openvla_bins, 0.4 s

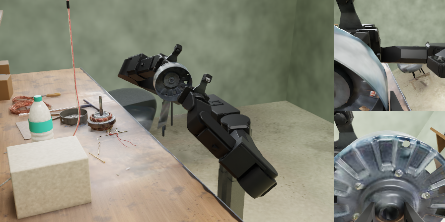R 16 -129 1477, 16 43 -89, -87 -36 -33, 28. L 79 -78 1468, -18 -43 89, 85 39 36, 4. Base. Camera 750, 0 -94 -34

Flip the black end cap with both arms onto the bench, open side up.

130 132 129 105 128 123 0 127 130 125 103 130 122 0 128 128 128
